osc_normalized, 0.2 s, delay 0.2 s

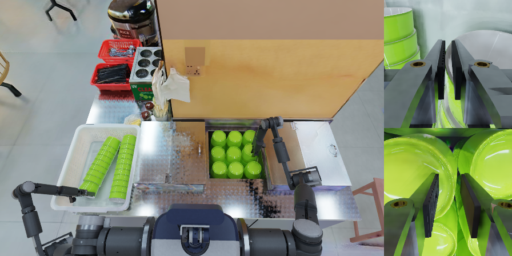R 572 -374 49, -3 -2 -100, -100 0 3, 21. L 285 603 90, 15 -53 -84, 4 85 -53, 6. Camera -91 -2 1390, 54 2 -84, 1 -100 -1

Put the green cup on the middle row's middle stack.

[-0.009, 0.014, 0.178, 0.048, 0.009, -0.002, -0.66, -0.050, 0.013, 0.148, 0.001, 0.000, 0.000, 1.00]
